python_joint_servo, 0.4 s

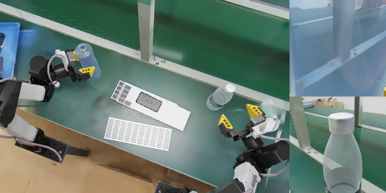R joints -37 92 38 31 -80 -21, 353 -362 186, 72 69 -6, 69 -73 -3, 93. L joints 9 100 23 69 55 3, 365 220 139, 69 -72 -7, -72 -69 5, 61. Camera 74 -122 1031, 25 9 -96, 35 -94 0
right.servo_j([-0.650, 1.608, 0.666, 0.548, -1.393, -0.364])
right.gripper.move(0.093)
left.servo_j([0.149, 1.737, 0.406, 1.205, 0.959, 0.047])
left.gripper.move(0.061)

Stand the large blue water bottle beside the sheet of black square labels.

right.gripper.move(0.094)
left.servo_j([0.057, 1.839, 0.427, 1.328, 0.948, 0.050])
left.gripper.move(0.056)
